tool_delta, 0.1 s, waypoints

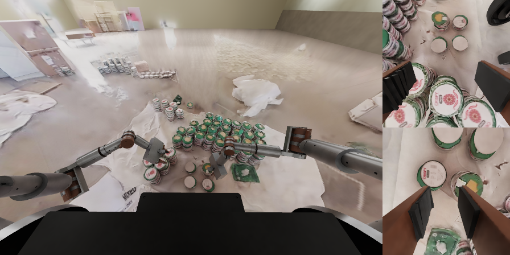R 154 783 274, -17 98 -3, -24 -1 97, 30. L -175 693 341, 57 82 -5, -9 0 -100, 72. Base. Camera 964, 0 75 67, 100 -1 0

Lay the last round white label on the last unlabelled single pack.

R495500493499502505501 L500500500500500499499 B500500500
